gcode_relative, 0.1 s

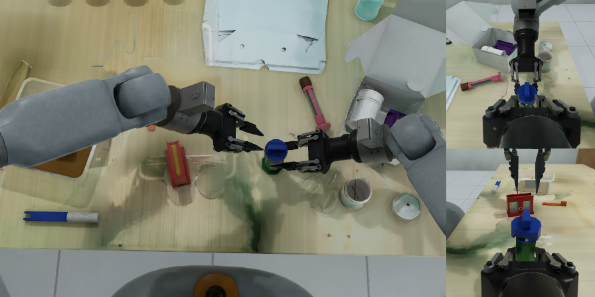R 480 -122 49, 0 86 -51, 100 0 0, 34. L 480 -79 150, 0 -71 -71, -100 0 1, 30. Camera 91 -19 1251, 32 1 -95, 3 -100 0

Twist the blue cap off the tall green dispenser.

T1 G91 G1 X0.3 Y-0.3 Z0.1 A0.1 B0.0 C-0.1 S0.1
T2 G91 G1 X-0.3 Y-7.4 Z-6.2 A-0.4 B-0.5 C0.4 S29.9
